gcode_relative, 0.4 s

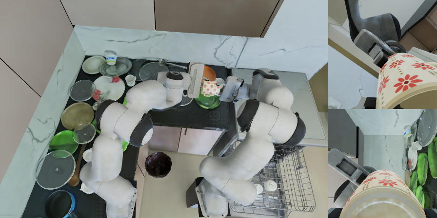R 501 -302 311, 14 99 0, 0 0 -100, 74. L 532 -244 340, 5 -98 -18, -58 12 -80, 5. Camera -132 10 1250, 48 -1 -88, -3 -100 -1

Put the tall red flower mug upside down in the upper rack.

T1 G91 G1 X-7.5 Y-12.6 Z0.5 A0.0 B0.8 C1.6 S33.4
T2 G91 G1 X-1.8 Y9.4 Z0.9 A-0.3 B-0.5 C-1.1 S33.8
